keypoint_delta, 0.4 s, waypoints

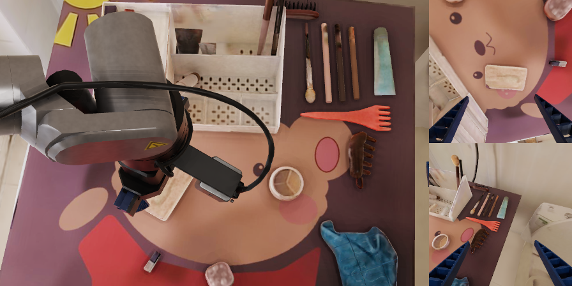R 315 632 179, -19 59 78, 96 -4 26, 101. L -75 725 193, 4 100 0, -42 1 -91, 100. Camera 802, 0 95 30, 100 0 0

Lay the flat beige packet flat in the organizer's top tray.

L499563493487497497515501493
